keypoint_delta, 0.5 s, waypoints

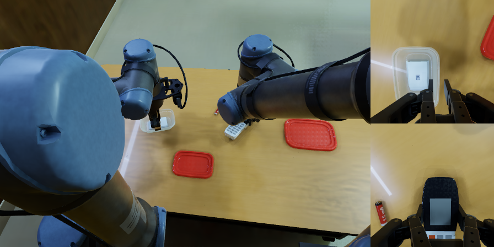R 157 739 552, 1 100 0, 78 -1 -62, 53. L -141 704 515, 0 100 1, 18 1 -98, 20. Camera 760, -5 81 59, 100 7 0

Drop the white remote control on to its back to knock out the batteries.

R525462418531499475468500525 L500500500499500504501500496
